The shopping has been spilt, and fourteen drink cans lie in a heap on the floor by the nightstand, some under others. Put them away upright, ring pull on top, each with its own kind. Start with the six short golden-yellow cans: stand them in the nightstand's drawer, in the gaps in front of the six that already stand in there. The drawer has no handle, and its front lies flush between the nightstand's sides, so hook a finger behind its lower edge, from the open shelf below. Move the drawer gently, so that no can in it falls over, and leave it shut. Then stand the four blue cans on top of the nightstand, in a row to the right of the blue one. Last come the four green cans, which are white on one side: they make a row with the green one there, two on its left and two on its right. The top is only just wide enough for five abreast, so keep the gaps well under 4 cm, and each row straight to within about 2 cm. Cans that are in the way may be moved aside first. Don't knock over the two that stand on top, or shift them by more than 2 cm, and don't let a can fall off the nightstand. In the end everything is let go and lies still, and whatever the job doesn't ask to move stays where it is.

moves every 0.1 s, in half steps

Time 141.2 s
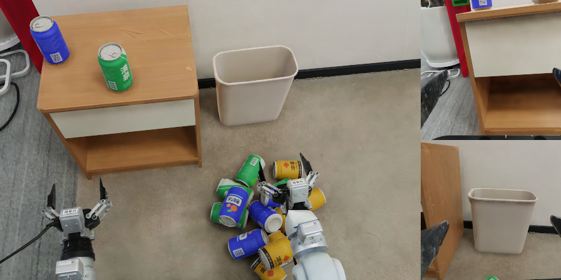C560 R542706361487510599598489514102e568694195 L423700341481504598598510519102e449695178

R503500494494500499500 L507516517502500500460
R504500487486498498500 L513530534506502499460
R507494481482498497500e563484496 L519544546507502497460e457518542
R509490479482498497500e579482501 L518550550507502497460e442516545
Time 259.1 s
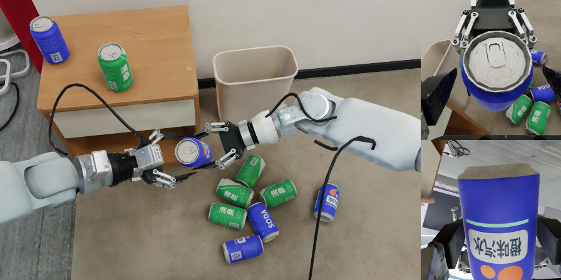C560 R485696350408532479532531411065e607628304 L491687347583538540528534410081e382597268

L511502510500498500460
Re510518489 L503502507500498500460
Re508518489 L504502503500500500460
L502500502500500500460
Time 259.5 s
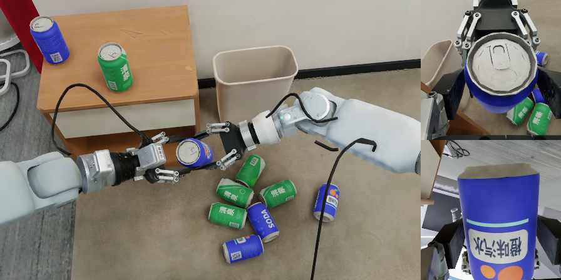C560 R485696350408533478532531411065e608629303 L491687347583538541529534410066e382598269

L502500502500500500460
R500496500500500500538
R504494501500500500538
R523496506500500500533 L495478495
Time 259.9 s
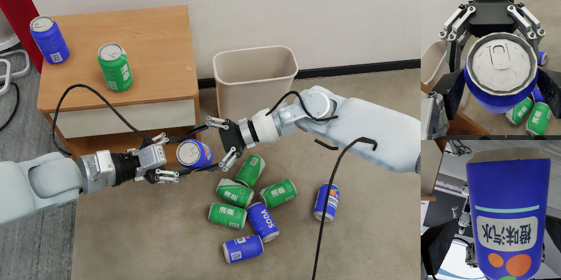C560 R485694351407531479531532411093e609630302 L491687347583539541528533410066e382598268

R545508507500500498515e520518479 L487450490500498500490
R560510516e525522474 L478434509498488498490
R564512517497504495500 L474434524497480495490
R559526512494510489493 L472436534497476495490
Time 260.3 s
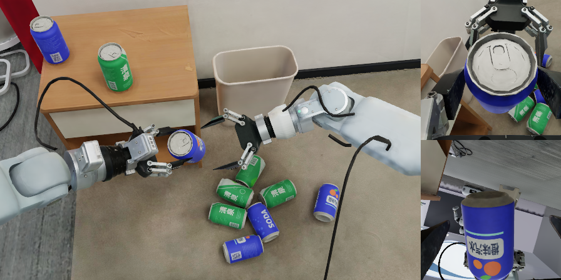C560 R495694354407532480530531410100e613631298 L487678349579539547538530412066e378594262

R554540505488516484493 L471436538496476497490
R542550491487520482494e536506463 L473436540496476497490
R533556485485522481500e535506461 L471434540497476495490e485490465
R526554478485522481500 L471434540497476495490e487492467
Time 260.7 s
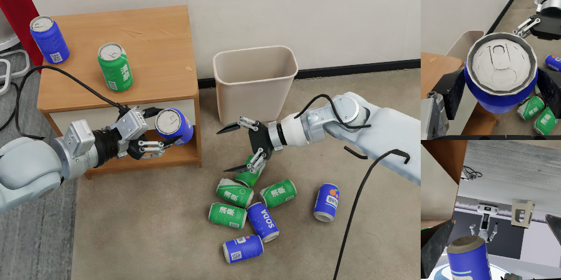C560 R503701355409541492518521404094e619631292 L481667357570541558553525419066e376590256

R526556478485522479500 L471434540497474495490
R528558476483522479500 L471434540496476497490
R528556480485520481500 L471434538496476497490
R528554480485520481500 L469432542496476497490
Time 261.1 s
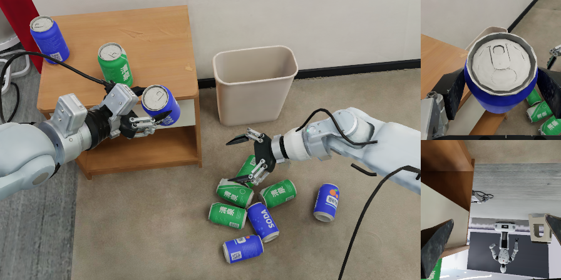C560 R508711353415552502503509400094e623630287 L475657364559543568567520429066e376587252

R528554480483522479500 L471432540496476497490
R528556478483522479500 L469434542498476498490
R528552480485522481500 L471434542498476498490
R530554481485522481500 L469434542496476497490
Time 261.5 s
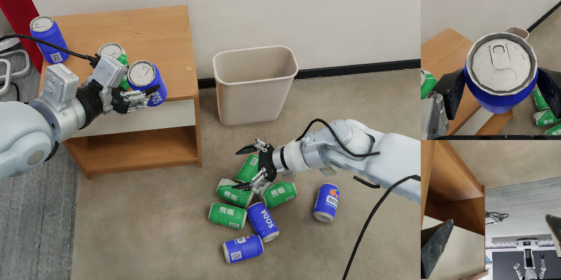C560 R513720352423563511486500401094e625629285 L468647372547546575579515441066e377583250

R528556478485522481500 L469432542498476498490
R528558476483522481500 L466434545498474498490
R528556476483522481500 L464440547496474497490
R530556479483522479500 L461444550496474497490
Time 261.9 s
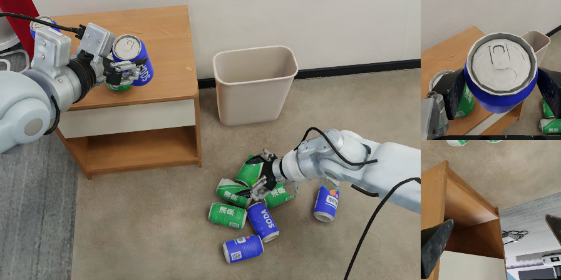C560 R518729351434574516468493405094e626629284 L462637380534549580589511456066e380578252

R528556476483522479500e498518498 L457446552496472497490
R526556478485522481500e496522501 L457454554496472499490
R524552480485522483500 L457456554496472499490
R526552480485522481500 L452464555496470497490
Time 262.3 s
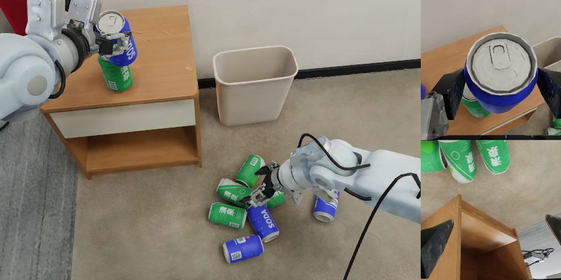C560 R523739349448583519451488414094e624632285 L453631390518553583596507474066e385574257

R526552480485522481500 L450468557496470497490
R526552480483520481500 L448478558496472497490
R525552482483520481500 L448482558496472497490
R529552486485522481500e475502528 L446490558494472497490
